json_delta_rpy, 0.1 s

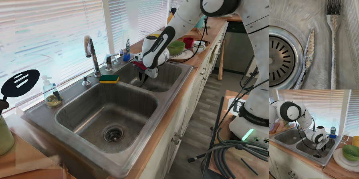R 651 -148 -120, 22 -4 -98, 96 -19 22, 29. Camera 199 654 445, 45 -68 -58, -85 -53 -3

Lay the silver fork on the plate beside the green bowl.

{"arm": {"position": {"x": 2.7, "y": -1.4, "z": -11.7}}}
